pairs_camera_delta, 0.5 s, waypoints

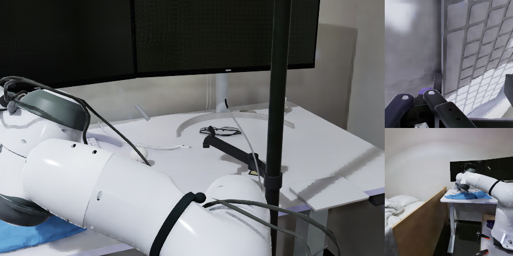R -404 64 1331, 30 47 83, -36 -75 55, 65. Camera 567, 0 -93 -36

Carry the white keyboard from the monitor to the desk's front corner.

position x=-12 y=+7 z=-2 rotation rx=-20.9 ry=-16.0 rz=+10.4 grip=+1
